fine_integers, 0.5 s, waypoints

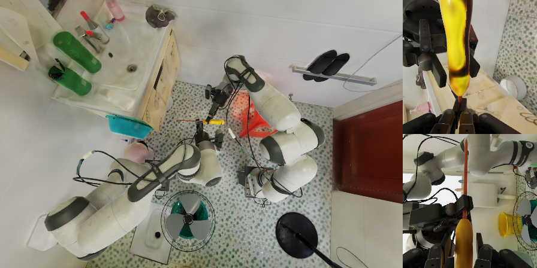R 302 4 855, -90 42 -7, 8 0 -100, 40. L 297 60 855, 84 26 -48, -50 1 -87, 6. Camera 66 -2 1543, 23 5 -97, 6 -100 -4
30173,428,85479,-14282,-9433,8275,3953,29685,6030,85478,-16222,14010,-6752,583

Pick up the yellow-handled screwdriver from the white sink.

30183,391,85393,-14302,-9424,8277,829,29691,6025,85539,-16237,13994,-6738,459
